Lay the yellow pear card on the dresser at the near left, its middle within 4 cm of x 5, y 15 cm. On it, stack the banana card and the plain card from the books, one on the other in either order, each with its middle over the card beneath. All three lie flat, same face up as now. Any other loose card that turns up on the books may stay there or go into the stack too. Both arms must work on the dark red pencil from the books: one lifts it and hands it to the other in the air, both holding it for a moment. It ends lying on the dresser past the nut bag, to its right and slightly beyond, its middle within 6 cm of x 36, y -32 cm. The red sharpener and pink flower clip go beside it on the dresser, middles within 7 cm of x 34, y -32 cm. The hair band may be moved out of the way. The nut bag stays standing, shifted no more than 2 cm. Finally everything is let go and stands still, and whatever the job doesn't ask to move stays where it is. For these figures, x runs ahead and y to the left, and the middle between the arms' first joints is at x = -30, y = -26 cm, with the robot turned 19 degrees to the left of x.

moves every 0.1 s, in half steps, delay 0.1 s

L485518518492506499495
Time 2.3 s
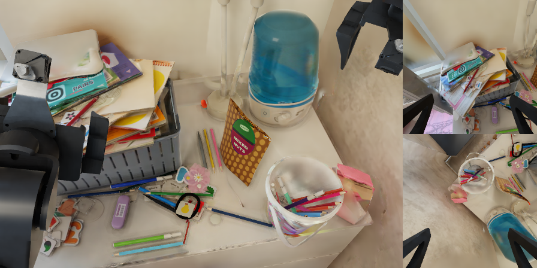C552 R562581338500600500416500555099e571500271 L452579322484537592595530505099e393570252

L471528538485512495495
L445530547485504491490
L442524551487504492490
L454522543487506492490
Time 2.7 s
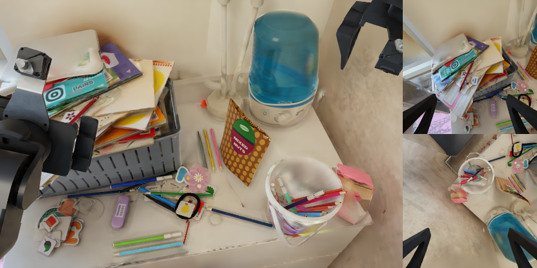C552 R562581338500600500416500555099e571500271 L448587328495549587596528490088e390575245

L448522543487504494490
L449526548485506493490
L447526547487502494490
L445526547485502493490
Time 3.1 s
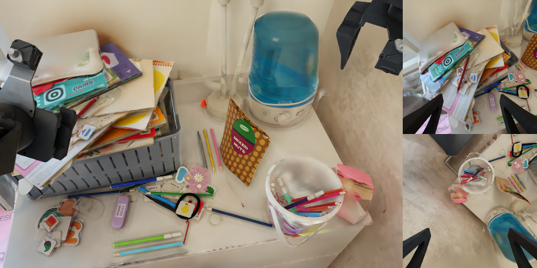C552 R562581338500600500416500555099e571500271 L442595336504560580595522478072e388577241

L449530548483508493490
L448524550487504494490
L450530550485504493490
L465538551481510493490
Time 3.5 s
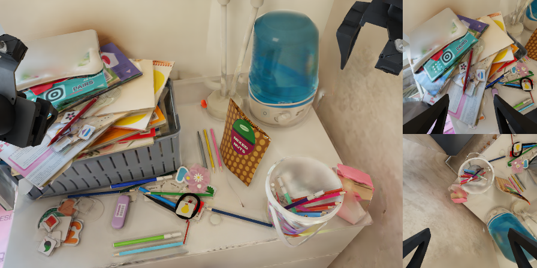C552 R562581338500600500416500555099e571500271 L433602343512569571594516469056e388578242

L468536545483504493490
L470540541485502493490
L482550535485508495490
L486552534484506497491
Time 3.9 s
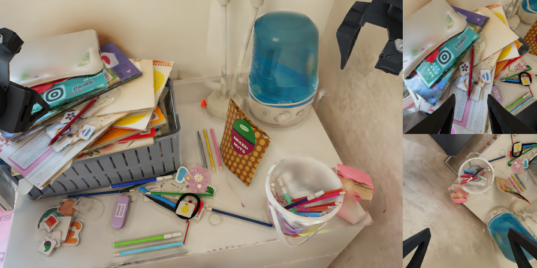C552 R562581338500600500416500555099e571500271 L428607351521575563591508460039e390579247

L490540525488502498495
L495530519492502497500
L501528514494502497500
L504530513494502499500
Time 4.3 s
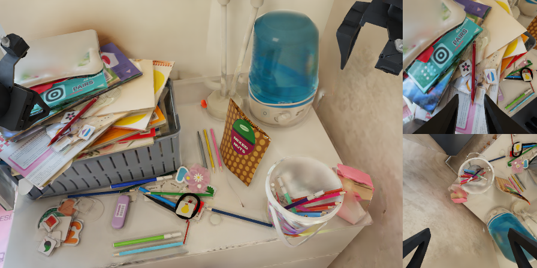C552 R562581338500600500416500555099e571500271 L426614355524579557590503457033e392580252

L508526510494504499500
L506520509
L506520509496502499500
L507522507
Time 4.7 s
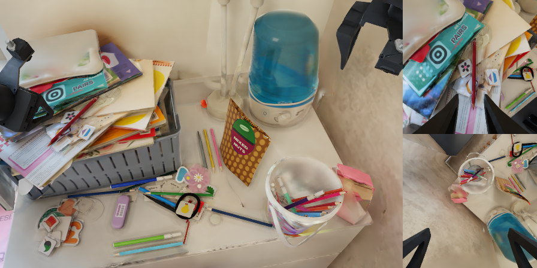C552 R562581338500600500416500555099e571500271 L426617356526580554590501456033e393581255

L506522509494502499500
L507516507
L505510507
L506506503
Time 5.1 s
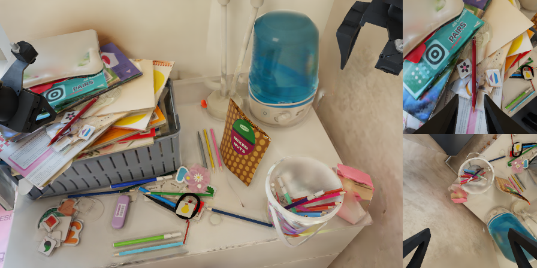C552 R562581338500600500416500555099e571500271 L426620357527581553589500455033e394581256

L506506501
L506506501
L506504503
L504502503
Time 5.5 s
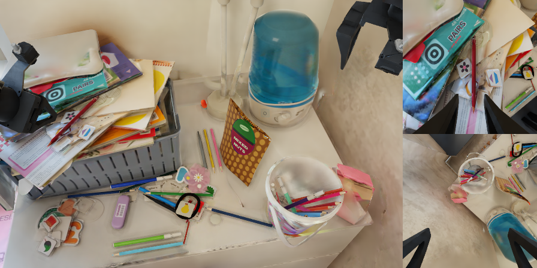C552 R562581338500600500416500555099e571500271 L427620357527581552589500455033e394582256

hold
hold
hold
L506522509502500500495
L515544519502500500495
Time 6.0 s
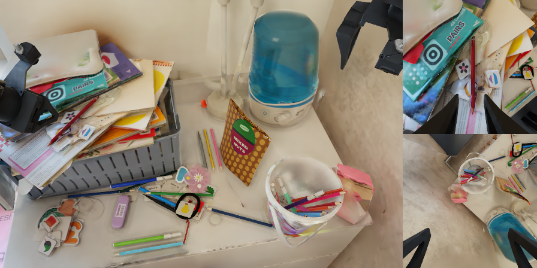C552 R562581338500600500416500555099e571500271 L427621358528580553589499455030e395582258

L517556517498502502492
L516548515496502501494
L503530517
L501522516
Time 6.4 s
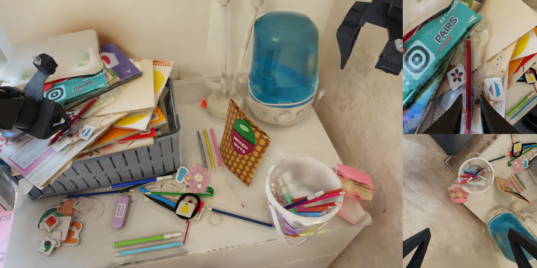C552 R562581338500600500416500555099e571500271 L431629361528581552589499454022e397585261

L504522513
L504522511
L502520511
L501518508
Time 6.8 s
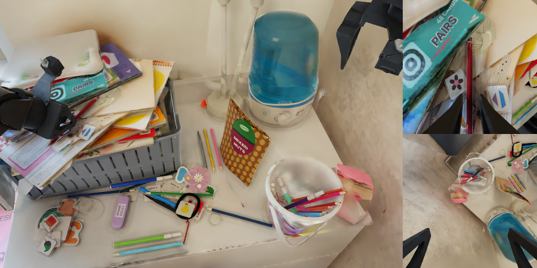C552 R562581338500600500416500555099e571500271 L432633364528581552589499454022e399586264

L499512506
L500506502
L498504502502500502495
L498502500502500502495
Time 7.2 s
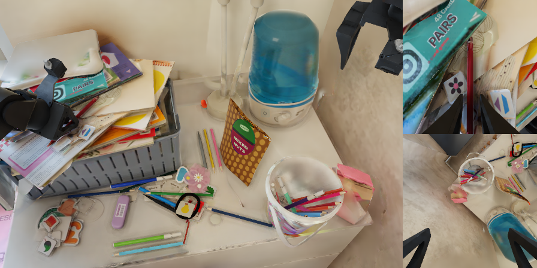C552 R562581338500600500416500555099e571500271 L432634365528581552589499454021e399587265

L498504500500500502490
L498502500500500502492
L500500500500500502494
L500500500500500502495
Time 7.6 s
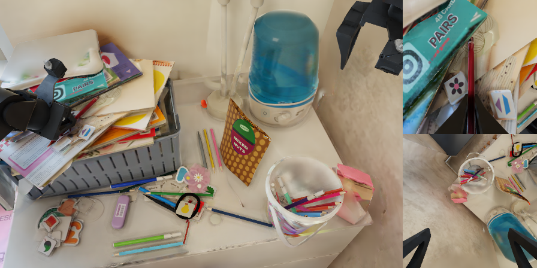C552 R562581338500600500416500555099e571500271 L432635365528581552589499454008e399587265

L502500500500500500495
L500500500500500500495
L500500500500500500495
L502500500500500500495
L500494498500502500505
L500486498
L495482485500508500500
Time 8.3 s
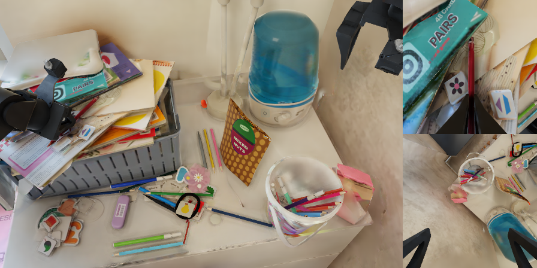C552 R562581338500600500416500555099e571500271 L432634365527581552589499454006e399587264

L493478472502514498500
L496448465502508498500
L507418461
L547420474507512497500
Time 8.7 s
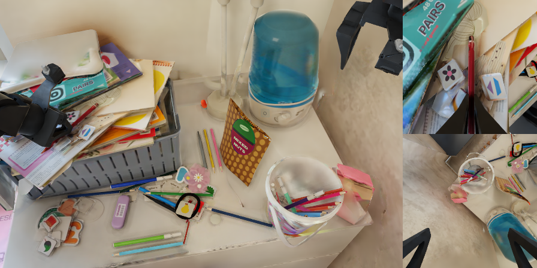C552 R562581338500600500416500555099e571500271 L432631357529584546586498449006e397586261

L576436485511522496500
L582458486507522495500
L558468492505514495500
L558470494505514495500
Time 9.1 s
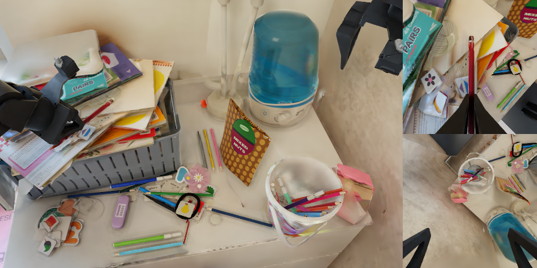C552 R562581338500600500416500555099e571500271 L443625354534583545580500440006e397583261

L565466491505516495500
L581462490505520493500
L562466495505514493500
L556472492505514495500
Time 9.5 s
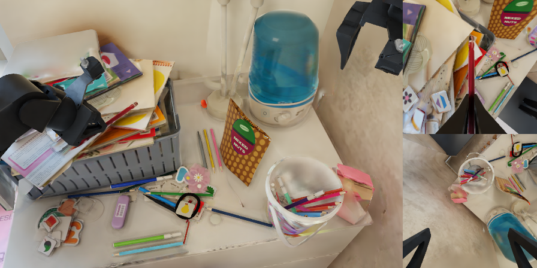C552 R562581338500600500416500555099e571500271 L454624352540582541573498432006e398584263

L563474487505516495500
L580474484505520495500
L589478481505526493500
L583484478505530493500
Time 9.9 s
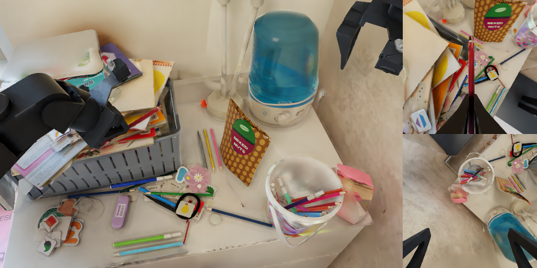C552 R562581338500600500416500555099e571500271 L466623350545581537565499424006e401584267

L562488483503524494500
L562492483503524494500
L569496478503526494500
L567496479503524496500
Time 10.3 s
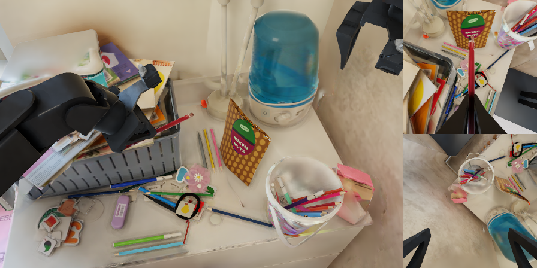C552 R562581338500600500416500555099e571500271 L479622346553579530551499414006e404585272

L569502476501526496500
L565506477501524496500
L556510480501522496500
L541510485500516498500
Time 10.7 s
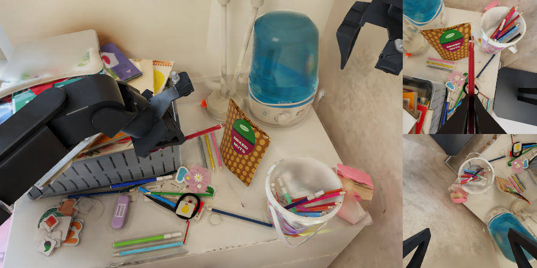C552 R562581338500600500416500555099e571500271 L492622342559578522535500406006e409586277

L530508491500510498500
L526506490500510498500
L522506492498510500500
L517504495498508500500
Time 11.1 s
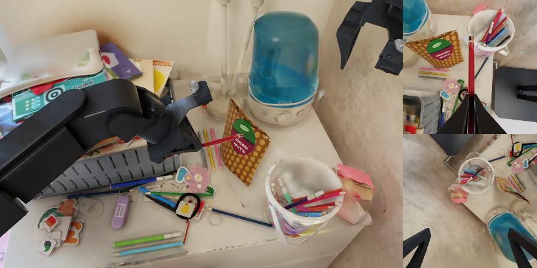C552 R562581338500600500416500555099e571500271 L500624339562577516525500403006e412588280

L514502499
L513502498500504498500
L515502495500506498500
L515504495500506500500
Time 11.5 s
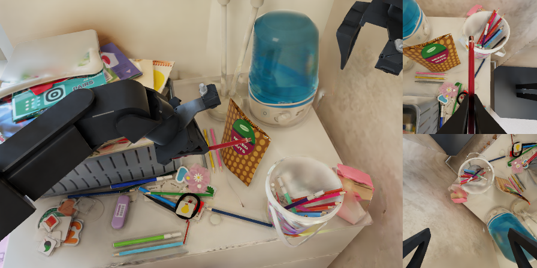C552 R562581338500600500416500555099e571500271 L502624338562577514522500402006e414588282

L511504498
hold
hold
hold
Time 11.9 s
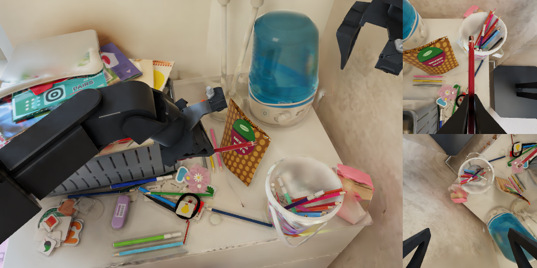C552 R562581338500600500416500555099e571500271 L504624338562577513519500402006e415588283

hold
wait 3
R499500504502498500500e500500502
R500502512504492499500e501502504
R499506526509484495500e502504511
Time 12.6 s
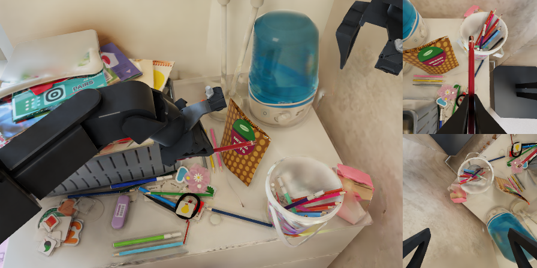C552 R562581339500600501415499553099e571500271 L504625338563577513520500402006e415588283

R497508540513476494500e501508514
R487514549516468493500e502510523
R482516558518462493500e505514527
R471516562519454495500e507516530
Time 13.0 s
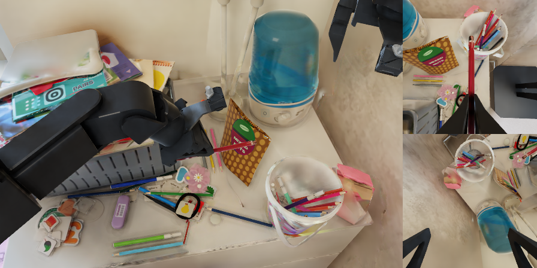C552 R561582347505599513406500535099e571501273 L504625338563577513520500402006e415588283

R466516567521450496500e509518532
R456518563521446496500e508520534
R447518558521440496500e510520536
R439522548517436497500e510522536
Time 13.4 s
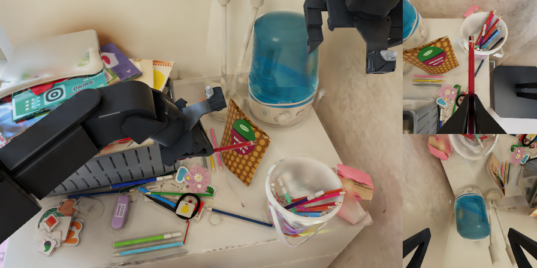C552 R552585362500594533401504488099e572504280 L504625338563577513520500402006e415588283

R433526537514436499500e509524538
R430530526513434498500e509526538
R430536508509432497500e511526539
R434538496506432499500e512528537
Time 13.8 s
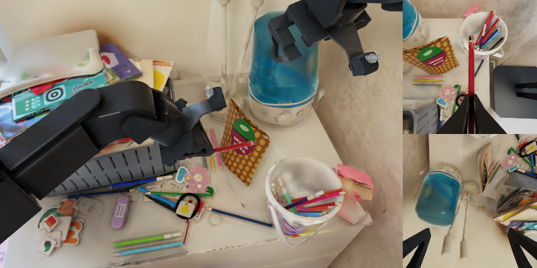C552 R539589366486591539417511446099e573508285 L504625338563577513520500402006e415588283

R440544481502434500500e512528537
R452546473498436498500e510528534
R462548461494438497500e510530534
R473548459492442497500e511528532
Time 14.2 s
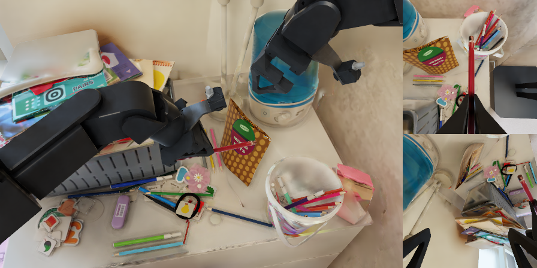C552 R527598360471592528456513411099e575513292 L504625338563577513520500402006e415588283

R486546455491448494500e511528528
R495544459491452494500e510526526
R501538458489458496500e510524524
R508534465489466496500e510522522
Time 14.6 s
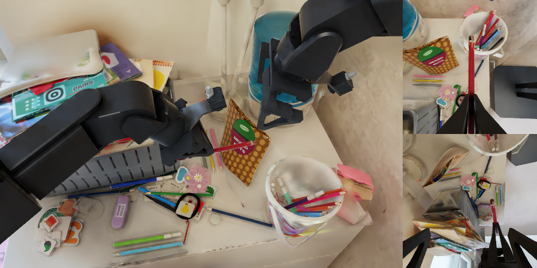C552 R525608349469595509495508400099e576518297 L504625338563577513520500402006e415588283

R512528470491470494500e509520518
R512524478491476494500e507518516
R507516485492484499500e506514511
R505510497498492500500e505510507
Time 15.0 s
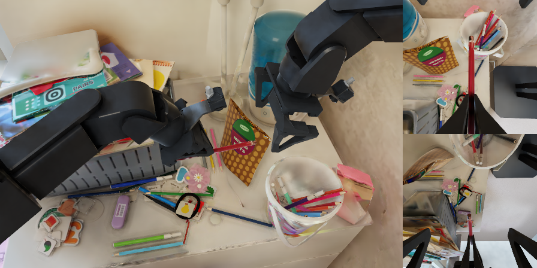C552 R527613342473596496517500401099e577521299 L504625338563577513520500402006e415588283

R504504501e506504503
hold
hold
hold
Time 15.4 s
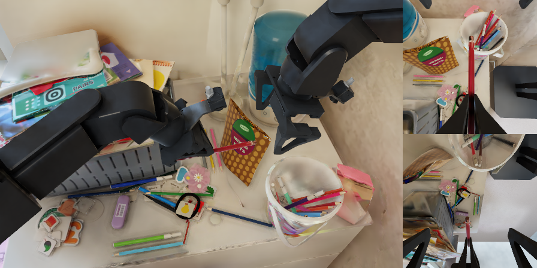C552 R528614342474596495519500402099e577522300 L504625338563577513520500402006e415588283

hold
hold
hold
hold
hold
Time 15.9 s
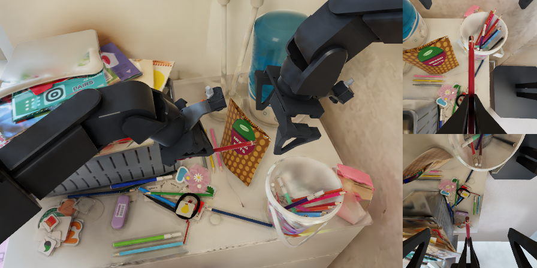C552 R528614342473596495519500402099e578522301 L504625338563577513520500402006e415588283

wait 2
R484514499500500500495
R468526496500500500495
R463534493498500500490
R461528489498498500490e490526521
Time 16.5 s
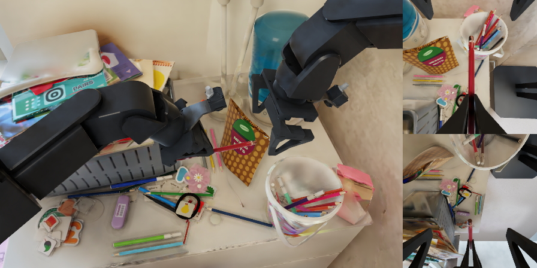C552 R526617342473596495518500402092e577524302 L504625338563577513520500402006e415588283

R467520490498500500490e505526519
R473518491497500504490
R483514495498500502490
R487512496498500500490
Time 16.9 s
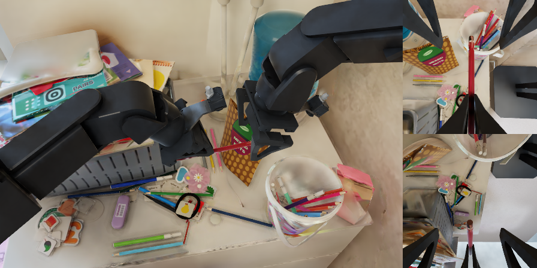C552 R520622341473596495519500402076e575528305 L504625338563577513520500402006e415588283

R489510496500500500490e512518512
R486512498500500500490e518522515
R489514494497500504490
R498514498500500500490
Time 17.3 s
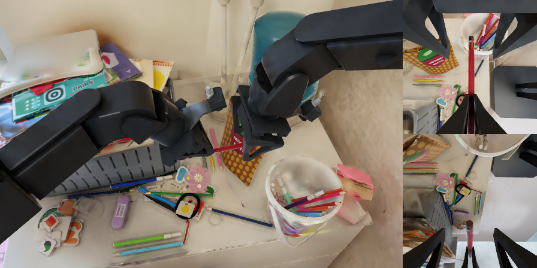C552 R518624341473596494519499402060e577531308 L504625338563577513520500402006e415588283

R496508497500498500490
R497504495500498500490e509510506
R499504496500500500490e509508506
R499500496498502502490
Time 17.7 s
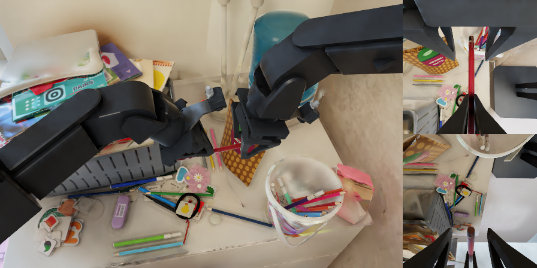C552 R517626341473596495519500402043e577533309 L504625338563577513520500402006e415588283

R501500494498500498490
R499500494500498500490
R499500496500500500490
R501500496498500498490
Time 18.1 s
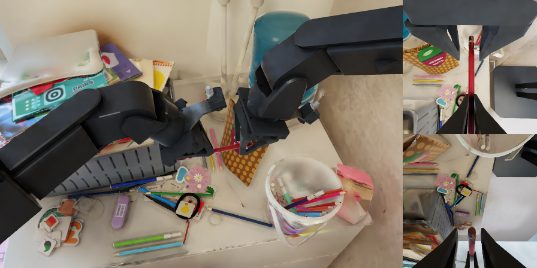C552 R517626341472596495519500402025e578533309 L504625338563577513520500402006e415588283

R500498498500500498490
R498496502500500500490
R500498502500500500491
R500500502500500500493
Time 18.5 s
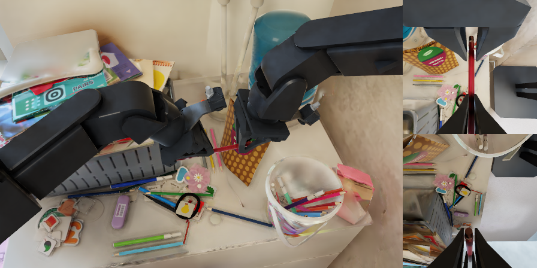C552 R517626341473596494519499402008e578533309 L504625338563577513520500402006e415588283

R500498502500500500495
R500500502502500500495
R500500502500500500495
R500500502500500500495
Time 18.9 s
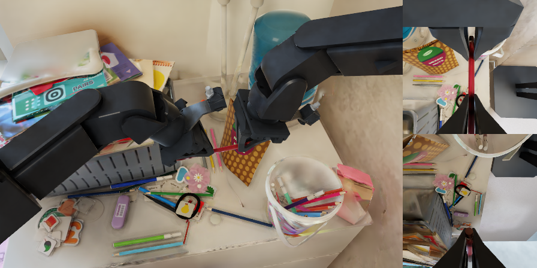C552 R517626341473596494519499402006e578533309 L504625338563577512519500402006e415588283

R500500502500500500505
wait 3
L500500500500500500524
L500500500500500500524
L500500500500500500516
hold
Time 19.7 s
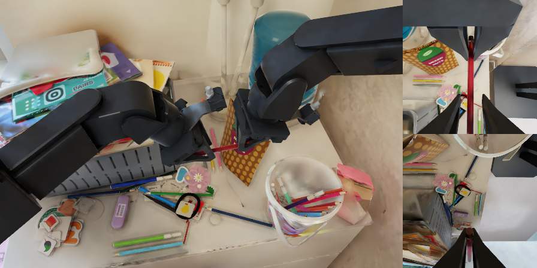C552 R517626341473596494519499402006e578533309 L504625338563577512519500402029e415588283

hold
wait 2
L484482485
L471464470
R523496516492504501500 L469470470500494500500
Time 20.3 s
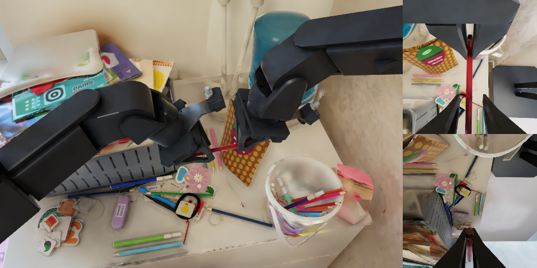C552 R517626341473596494519499402007e579534309 L501624335562577511520498402029e413588281

R547492535482510501500e532530516 L477480484502488500500
R546498549486514500500e531534518 L493490482500492500500
R551504554485516503500 L496500487500490502508
R551496556481516503500 L496508489500486502507
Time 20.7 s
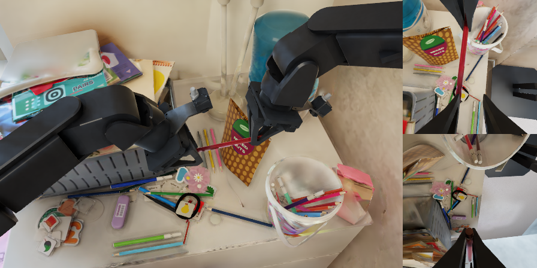C552 R524625344474595483517488402007e581538311 L498622334560578516529498404031e409586277

R562498564480518500500 L495512493499484504500
R571512568480518498500 L495520493499484504506
R571516568480518498500 L495526493499484504506
R564516564482518497500 L495530491497486504500
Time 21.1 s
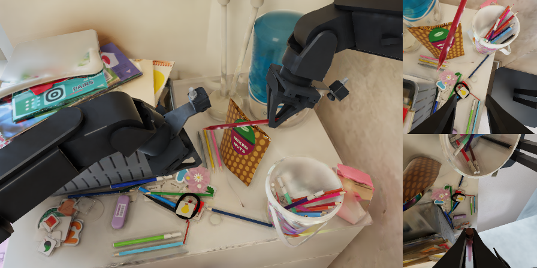C552 R534622353469590469510471405007e580545315 L496624335555580524542499409039e408587276

R565524566497520491500 L495530493497484506505
R558528561510522488500 L494532497497482506505
R552518548510520490500e526518505 L499528492497486504500
R555520546512520492500e530514501 L499530494497486504506
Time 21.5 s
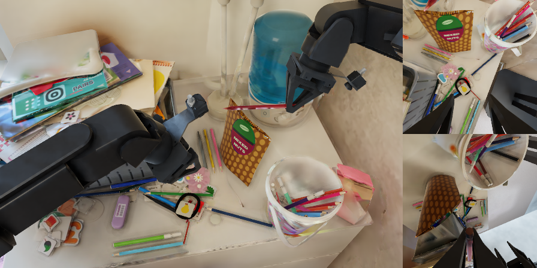C552 R545625366471592473495470405007e580553318 L495630336548582531556498417045e408590275

R556528551515524495500 L499532496497482506505
R548524541514520492500 L501528494497486504500
R546526541514518490500 L508528491497488504506
R550532548516522491500 L507530495497482506506
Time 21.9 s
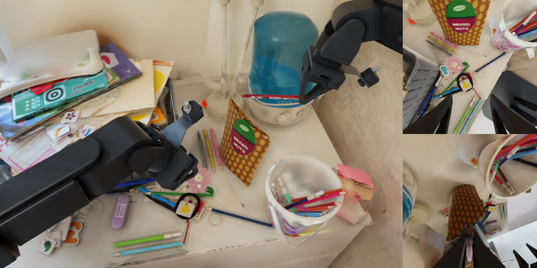C552 R552628374472595486482481404007e583555318 L492635337541584536567499426050e408592276

R550532539514520492500 L514528492497488504500
R553542534512520488500 L514530492497488504505
R552548538517524487500 L508532499497482504505
R541542521510516492500 L511526496497490504500
